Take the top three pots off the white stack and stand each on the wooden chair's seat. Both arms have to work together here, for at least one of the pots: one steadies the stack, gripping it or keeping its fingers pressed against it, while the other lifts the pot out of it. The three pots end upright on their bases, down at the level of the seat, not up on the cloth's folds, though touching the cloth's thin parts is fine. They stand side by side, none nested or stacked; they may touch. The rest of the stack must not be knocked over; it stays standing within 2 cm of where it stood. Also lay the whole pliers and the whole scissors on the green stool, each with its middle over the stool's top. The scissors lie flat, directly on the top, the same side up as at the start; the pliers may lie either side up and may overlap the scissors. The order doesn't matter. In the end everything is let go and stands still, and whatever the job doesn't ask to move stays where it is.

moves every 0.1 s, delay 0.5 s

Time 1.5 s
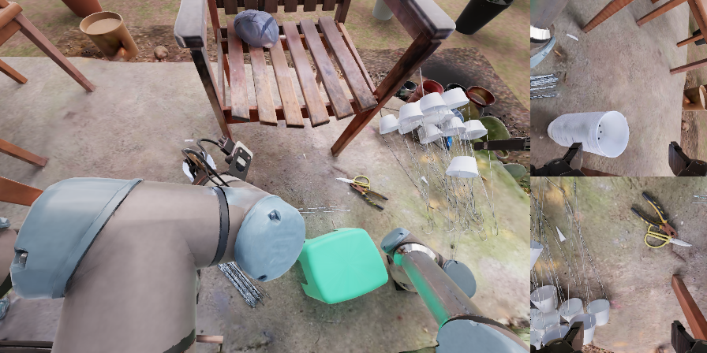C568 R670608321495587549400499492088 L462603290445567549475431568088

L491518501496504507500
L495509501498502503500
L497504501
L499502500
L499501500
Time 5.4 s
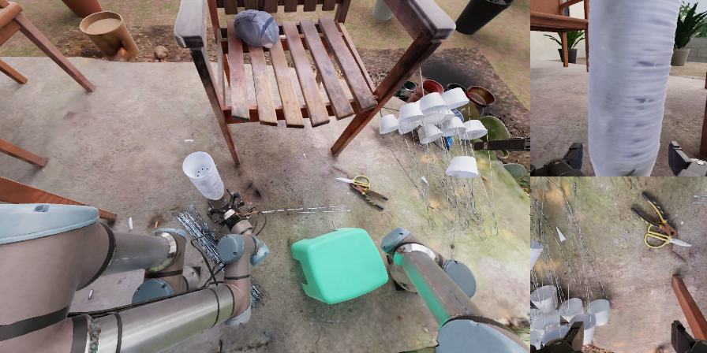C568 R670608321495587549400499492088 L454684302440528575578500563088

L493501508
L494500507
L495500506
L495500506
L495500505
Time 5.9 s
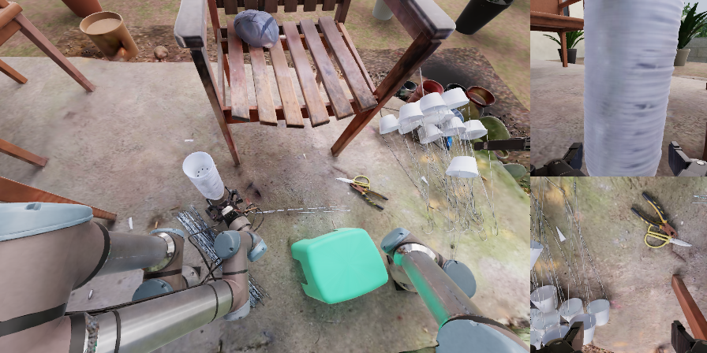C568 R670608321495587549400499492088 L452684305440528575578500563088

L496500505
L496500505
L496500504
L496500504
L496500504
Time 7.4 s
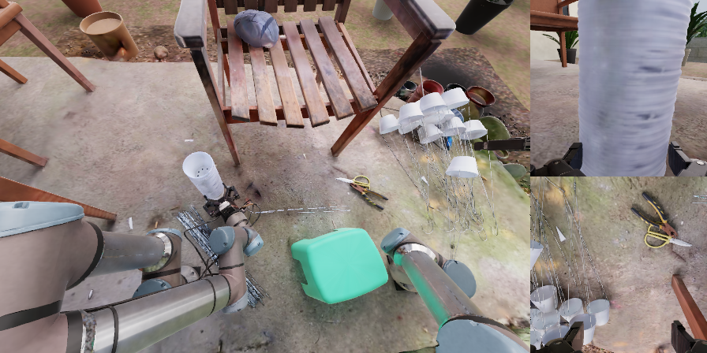C568 R670608321495587549400499492088 L449684309440528575578500563088

L498501502
L498501501
hold
hold
hold
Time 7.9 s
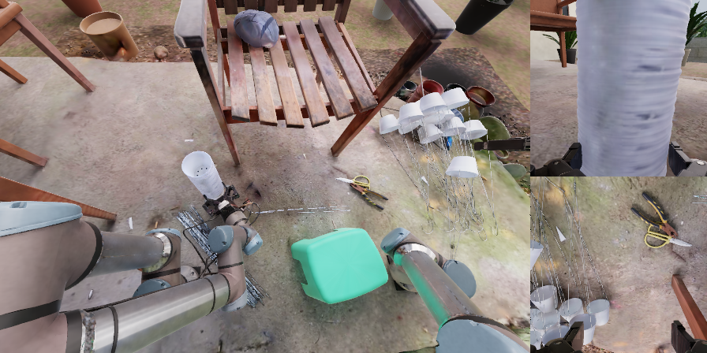C568 R670608321495587549400499492088 L448684310440528575578500563088

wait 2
R500497501
R502487505503501501500
R504472511506503503500
R507453518510505505500
R510432525513506507500
R513411530517508509500
R515391534521509510500
R517372535525509511500
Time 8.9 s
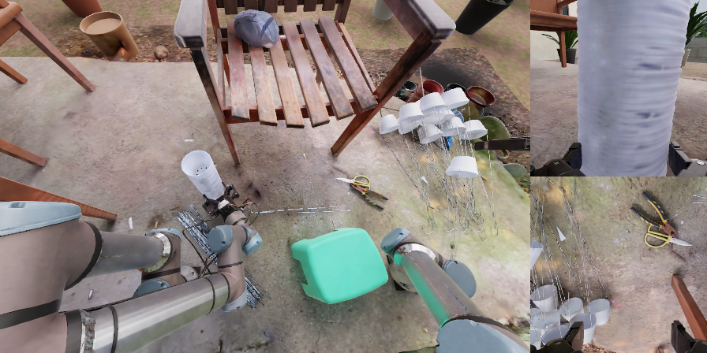C568 R670606322495586550400499492088 L448684310440528575578500563088

R513396527520507509500
R513384525522507509500
R513371522524506510500
R510395517520505508500
R510377515523505508500
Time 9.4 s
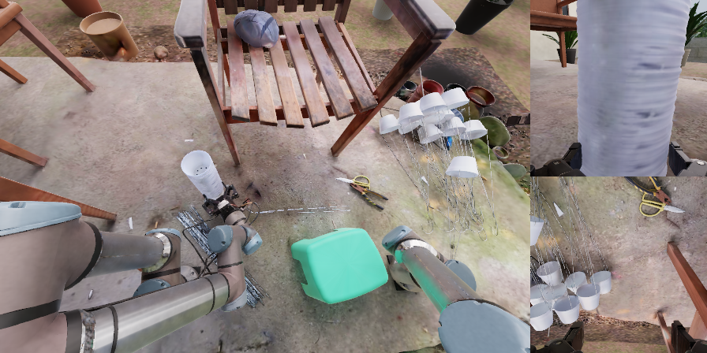C568 R673585329493578562400492498088 L448684310440528575578500563088

R507362511526504508500
R505388507521503507500
R501372503524502507500
R496361498526501507500
R495388497521500505500
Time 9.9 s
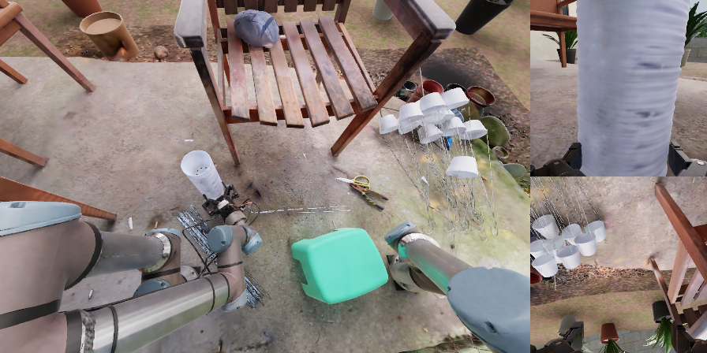C568 R677550337491560579402482502088 L448684310440528575578500563088

R489376493523499505500
R481371487524497504500
R483397489519497503500
R474390484521495502500
R465390480521493501500
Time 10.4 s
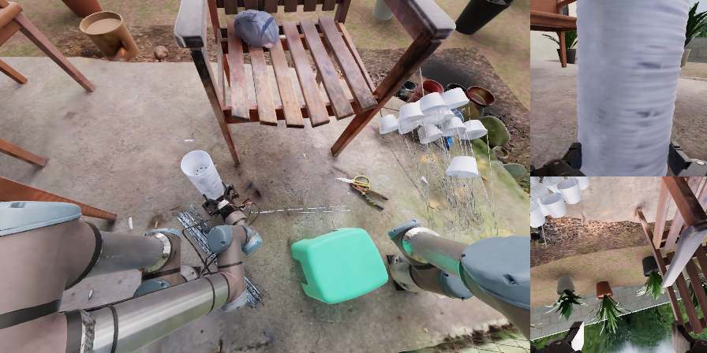C568 R678508339489535593404473499088 L448684310440527575578500563088

R454387476522491500500
R444390473522489499500
R435401472520487498500
R430417473517486497500
R427434475514486496500
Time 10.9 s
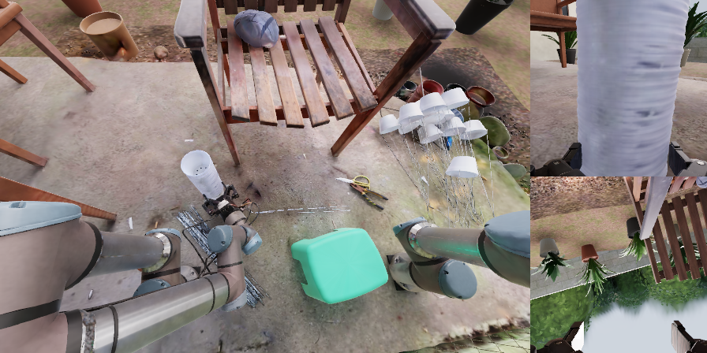C568 R673477336486516598405471491088 L448684310440527575578500563088

R427451478511486495500
R429466481508486494500
R433479485506486494500
R439489488503487494500
R447497491502489495500
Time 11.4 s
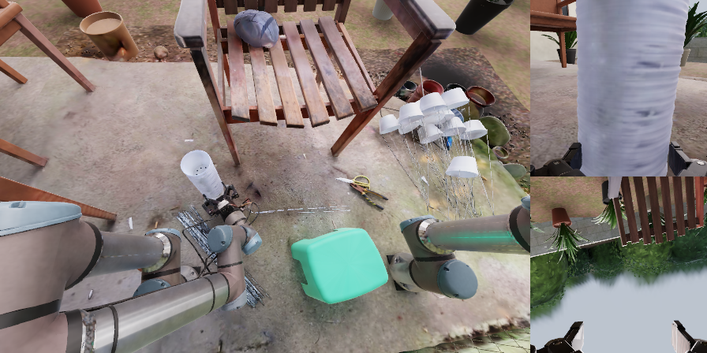C568 R655443327474493596407476473088 L448684310440527575578500563088

R455502494500491496500
R465504496500493497500
R475505497500495498500
R483504499500496498500
R490503499
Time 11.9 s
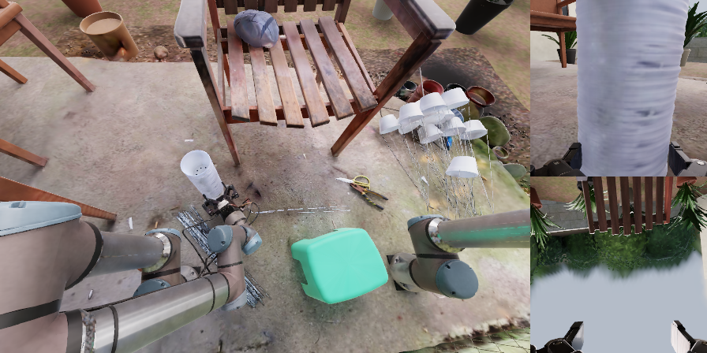C568 R636434322461488591410484459088 L448684310440527575578500563088

R495502500
R497501500
hold
hold
R480504501500499498500
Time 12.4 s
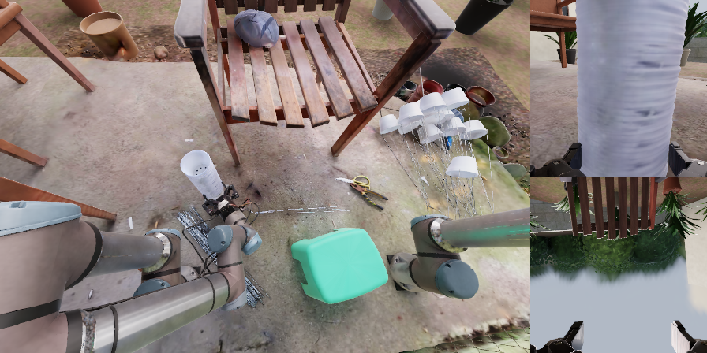C568 R626435321454489588413487453088 L448684310440527575578500563088

R426516502499495492500
R347540504497488483500
R357538503497489484500
R384533503498491487500
R333565505495487480500
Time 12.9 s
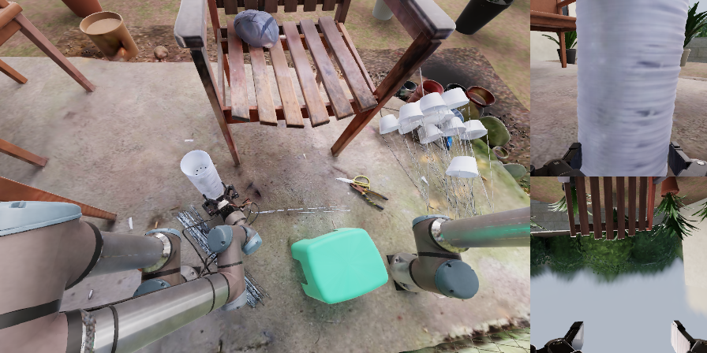C568 R625435321453489588413487452088 L448684310440527575578500563088

R367555504496489484500
R393546503496491487500
R329594504492486479500
R361580503493489483500
R386568503494491486500
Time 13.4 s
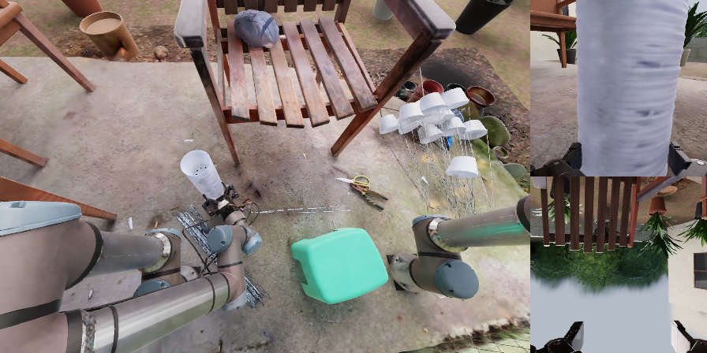C568 R589444322444498583417498444088 L448684310440527575578500563088

R328628504489485477500
R363607503491488481500
R388590502492490484500
R341658501485485476500
R374631501487488480500
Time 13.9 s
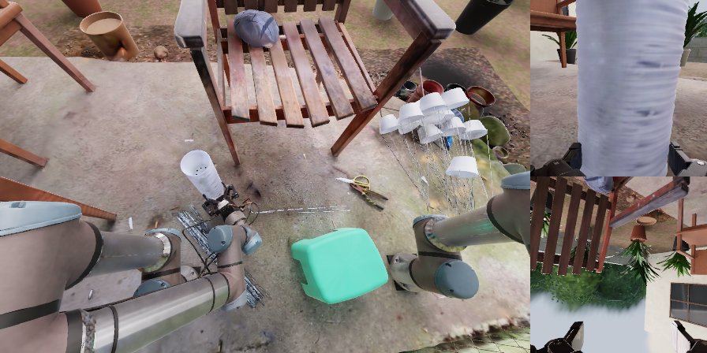C568 R550463322436513576425508435088 L448684310440527575578500563088

R400608500490491484500
R366679498482487476500
R396645498486490481500
R418618497488492485500
R398682494481490478500
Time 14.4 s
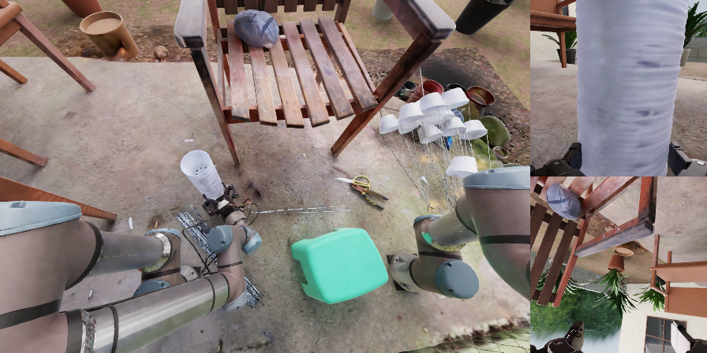C568 R510495323431532565436515425088 L448684310440527575578500563088

R423646494485492482500
R440618495488494486500
R432669491482493480500
R449633492485495484500
R461606493488496488500
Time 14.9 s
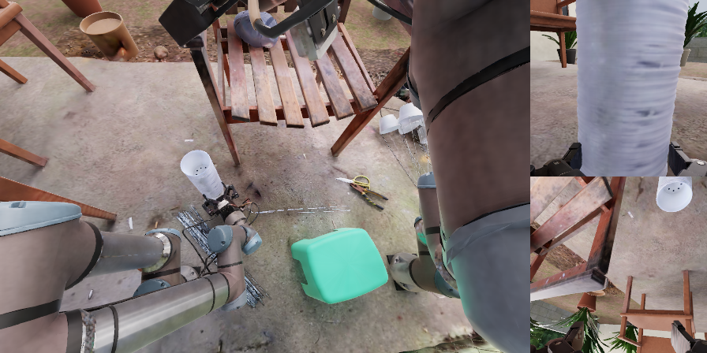C568 R474540323434556550449515416088 L448684310440527575578500563088

R458642489484495484500
R470609490488496488500
R468636487484496485500
R477604489488497488500
R482592490489498490500
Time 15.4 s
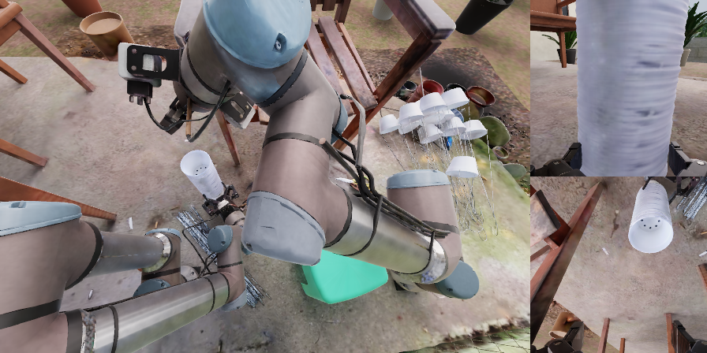C568 R454585321444575535457509410088 L448684310440527575578500563088

R489562493493499493500
R493538495496499496500
R496522497498499497500
R497511498
R498506498
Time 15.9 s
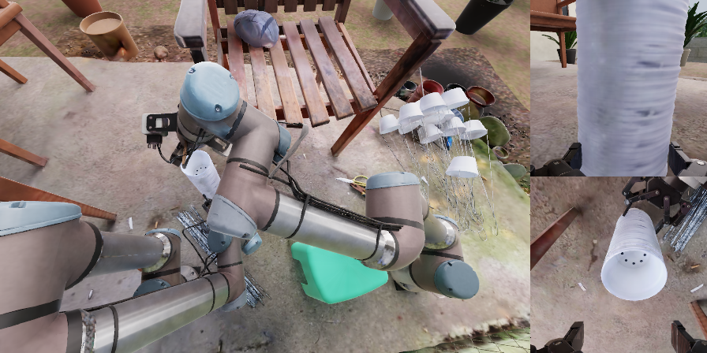C568 R446616318453585522461503408088 L448684310440527575578500563088

R499502498
R499501498
hold
hold
hold
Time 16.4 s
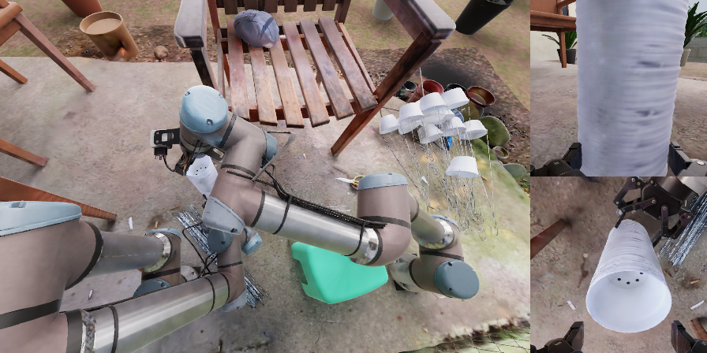C568 R444629317457588518462500408088 L448684310440527575578500563088

hold
R500498500
R500497501
R501497501
R501497501
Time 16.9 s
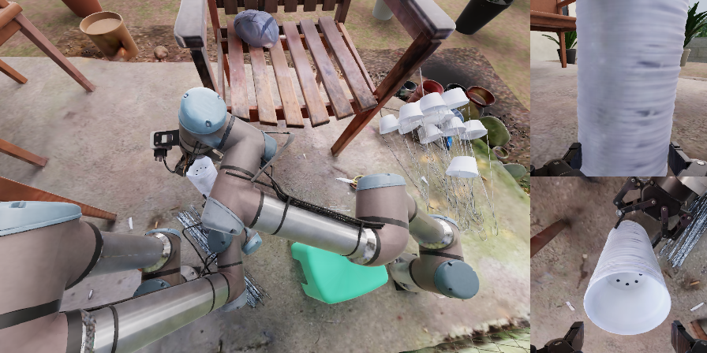C568 R444629317457589518462500407088 L448684310440527575578500563088

hold
hold
hold
hold
hold
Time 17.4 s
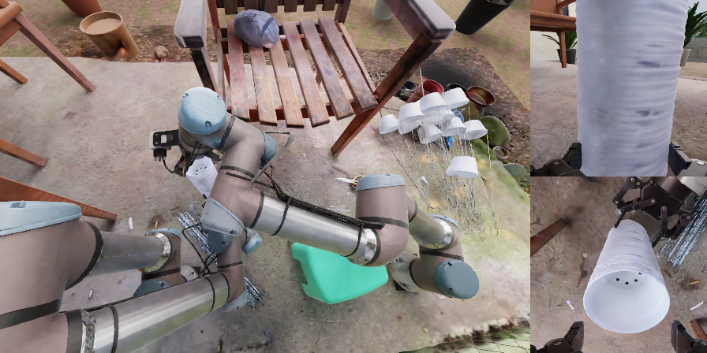C568 R444629316457588518462500407088 L448684310440527575578500563088

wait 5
R499502499501500502462
R499504499501500504462
R499508500502500507462
R499512500503501509490
R500515500504501510475
R500518500504501509490
R500514499503500507500
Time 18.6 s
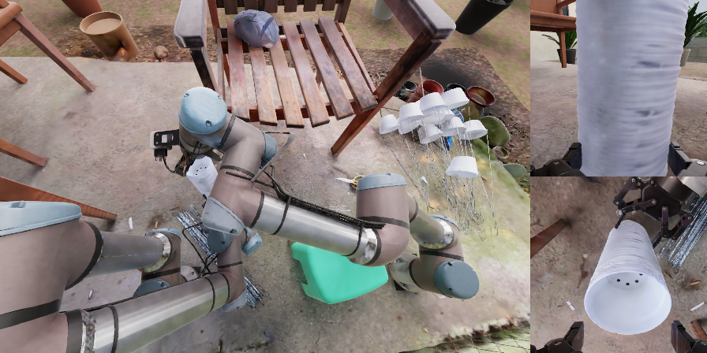C568 R444629317456588518462500407087 L448684310440527575578500563088

R500515499502500505500
R500514499501500503500
R500514499
R500514500
R500513500
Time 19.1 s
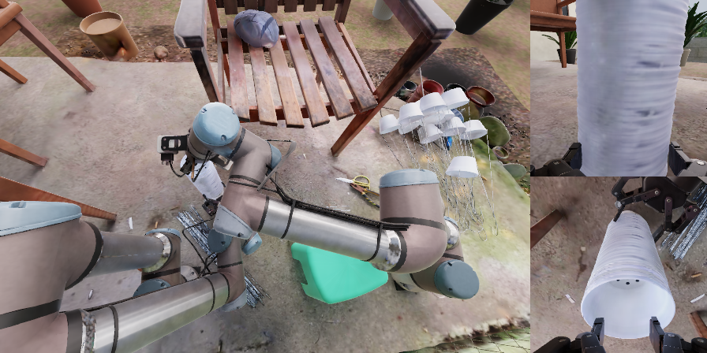C568 R443633317450584520462500408049 L448684310440527575578500563088

R500512500
R500510500
R500510500
R500509500
R500508500
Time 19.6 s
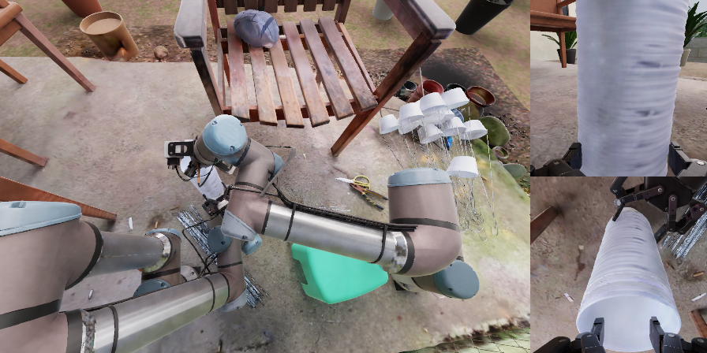C568 R443637317447582521462499408049 L448684310440527575578500563088

R500505500
R500503500
R500501500500500500538
R500499500500500500538
R500498500500500500538
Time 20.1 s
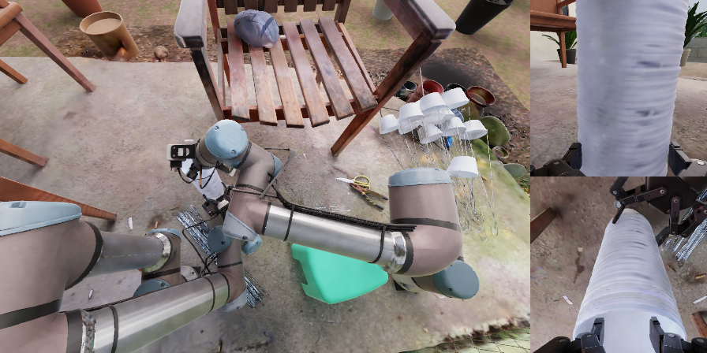C568 R443640317447582521462499408049 L448684310440527575578500563088

R500497500500500500538
R500495500500500500525
R499493500500500500523
R499489500500500500523
R499486500500500500523
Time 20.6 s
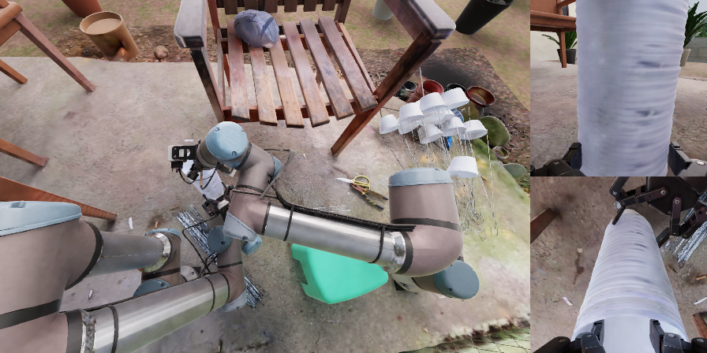C568 R444641317447582521462499408062 L448684310440527575578500563088

R499489500500500500523
R500493500500500500523
R500497500500500500523
R500500500500500500523
R500500500500500500523
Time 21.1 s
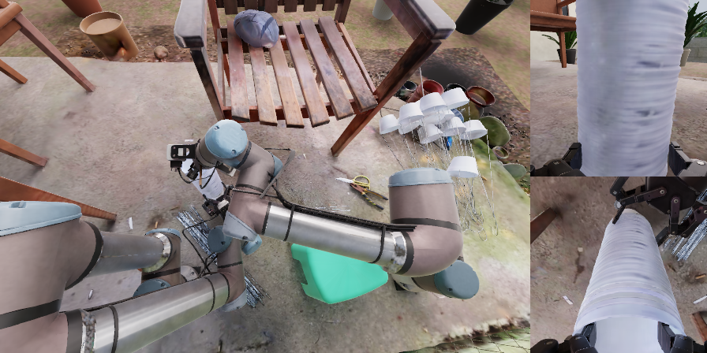C568 R444639317447582521462499408065 L448684310440527575578500563088

R499500500500500500523
R499494500500500500523
R499488500501500500523
R500483500501500500523
R500481500501500500523
R500479500501500501523
R500478500501500501523
R499480500501500501523
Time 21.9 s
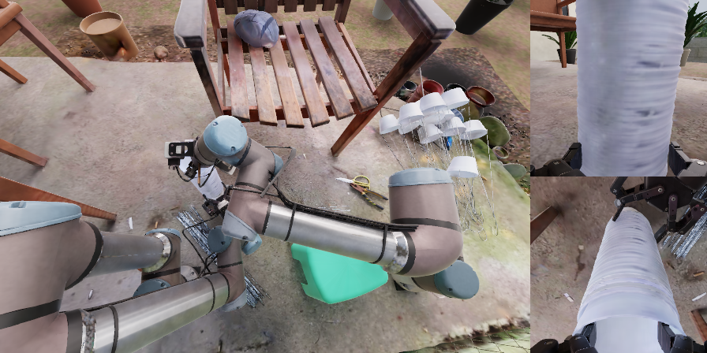C568 R443636317447582521462499408065 L448684310440527575578500563088

R499479500500500500523
R500478500500500500523
R500478500500500500523
R500479500500500500523
R500478500500500500523
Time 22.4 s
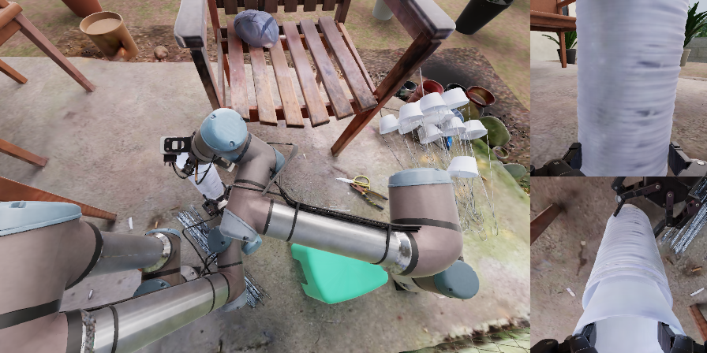C568 R443631317446581522462500408065 L448684310440527575578500563088

R499478500500500500523
R499481500500500499523
R499487500500500499523
R499493500500499499523
R500498500500499500523
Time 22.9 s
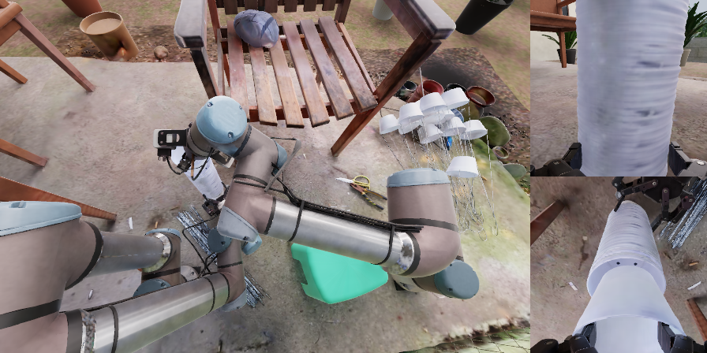C568 R444623317446581523462500408065 L448684310440527575578500563088

R500501500500499500523
R500502500500500500523
R500501500500500500523
R500500500500500500523
R500499500500500500523
